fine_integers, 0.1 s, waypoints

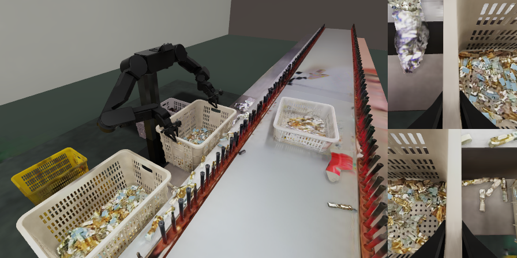R 450 -250 263, 56 2 -83, 1 -100 -1, 18. L 453 257 263, 56 -1 -83, -1 -100 0, 19. Base. Camera 1060 -970 980, -46 69 -56, 83 56 0
44976,-24980,26275,-29908,-42,-9080,1836,45318,25687,26338,30026,-181,9157,1856,0,0,0

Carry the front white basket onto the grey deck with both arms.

44976,-24980,27275,-30011,-155,-8947,0,44874,25631,27138,30088,-285,9161,0,-4,-17,15
